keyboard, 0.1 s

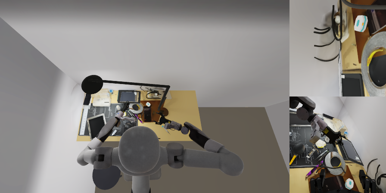R 113 1062 202, -85 28 44, 31 -40 86, 69. L -156 1217 382, 42 34 84, -1 93 -37, 2. Camera 1312, 1 94 35, 100 -1 0

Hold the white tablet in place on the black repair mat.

L> a1 x2
